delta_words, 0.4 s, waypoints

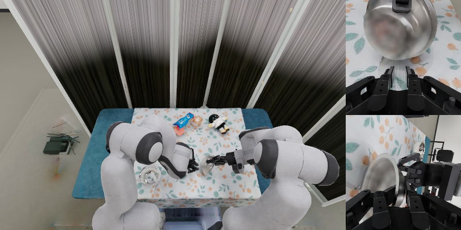R 232 1034 452, -90 44 3, -44 -89 -9, 10. L 157 1113 456, 66 75 -1, -2 0 -100, 21. Camera 1150, 0 78 62, 100 -1 0

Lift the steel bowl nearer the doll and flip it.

R left 45 up 17 away 4 tipnear 6 cw 2 close 10 L left 8 up 2 tipaway 0 open 1
